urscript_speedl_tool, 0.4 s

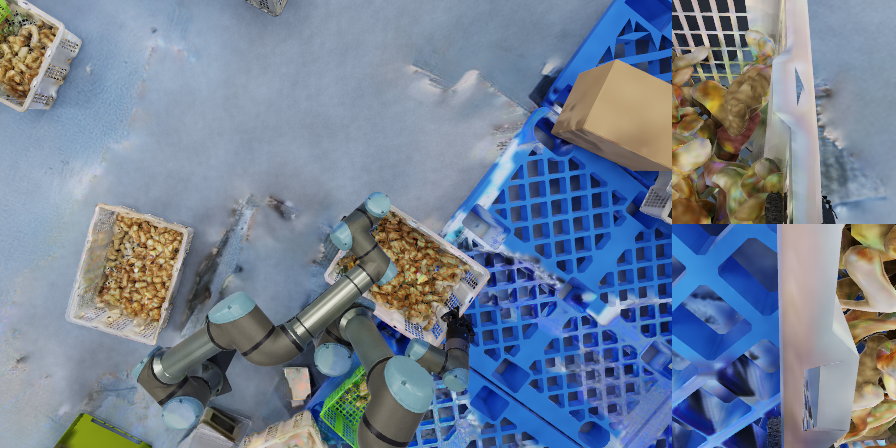R 457 1451 -505, 28 88 39, -82 0 58, 15. L 78 1490 -242, -20 87 -44, -81 10 57, 17. Camera 1749, 1 99 -13, 100 -1 0

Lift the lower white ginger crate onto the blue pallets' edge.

speedl(in_tool([-0.001, -0.001, -0.001, 0.00, 0.00, -0.01]), a=5) # right
rq_move(255) # right
speedl(in_tool([-0.004, 0.001, 0.006, 0.02, 0.00, 0.01]), a=5) # left
rq_move(254) # left
